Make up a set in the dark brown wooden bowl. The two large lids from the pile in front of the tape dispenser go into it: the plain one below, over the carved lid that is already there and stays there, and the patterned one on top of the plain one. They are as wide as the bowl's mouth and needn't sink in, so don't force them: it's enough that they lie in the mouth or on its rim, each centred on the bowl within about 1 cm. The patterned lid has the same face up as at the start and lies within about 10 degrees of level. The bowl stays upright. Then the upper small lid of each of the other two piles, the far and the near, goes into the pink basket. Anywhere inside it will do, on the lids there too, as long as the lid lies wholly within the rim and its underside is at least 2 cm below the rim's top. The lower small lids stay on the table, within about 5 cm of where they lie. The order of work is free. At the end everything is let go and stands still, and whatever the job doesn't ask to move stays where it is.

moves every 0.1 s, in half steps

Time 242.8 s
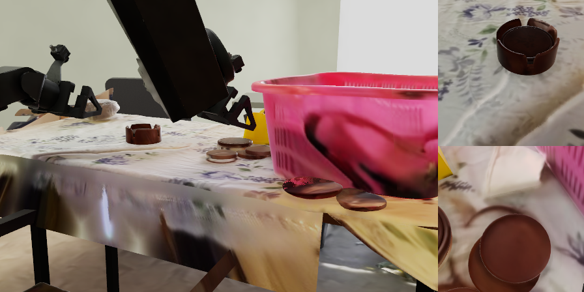C512 R513543505563564544557500418081e496505416 L426535512545540580587500451100e357530413

R517528499
R519522500
R516518501
R513514504
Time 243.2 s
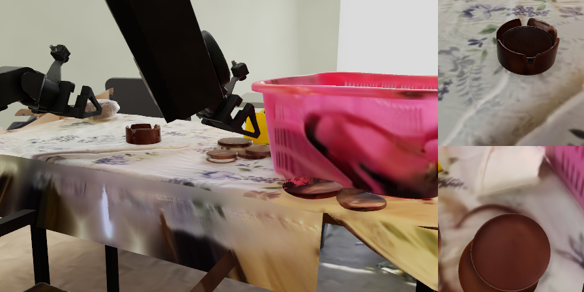C512 R515547506563564543556500417081e495506416 L426535512545540580587500451100e357530413

R515512505
R515510505
R513506504
R511500506
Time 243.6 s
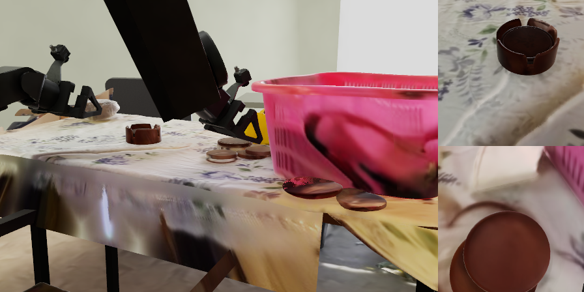C512 R517550506563565542556499417081e495506416 L426535512545540580587500451100e357530413

R508494507
R508492507
R506490506
R508490507
R508490507
R508490507
R506490506
R508490507
R508490507
R508490507
R508490507
R506490506
R508490507
R506490506
R506490506
R508490507
R508490507
R508490507
R508490507
R508490507
R506490506
R508490507
